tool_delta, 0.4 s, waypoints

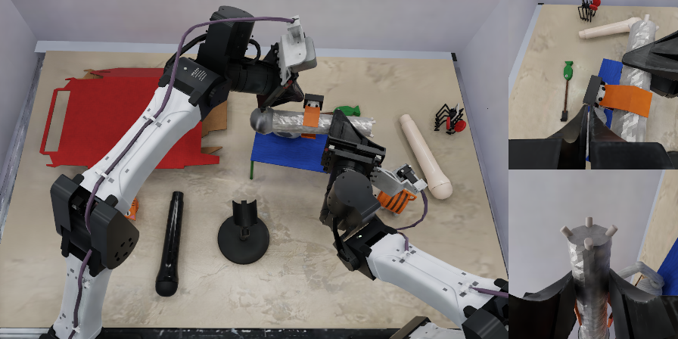R 180 628 382, 31 1 95, 7 100 -3, 36. L 104 610 432, 92 37 15, 13 8 -99, 0. Camera 862, 3 91 41, 100 -3 0

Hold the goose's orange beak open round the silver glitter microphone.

R501501500500500500534 L510499468497501501500
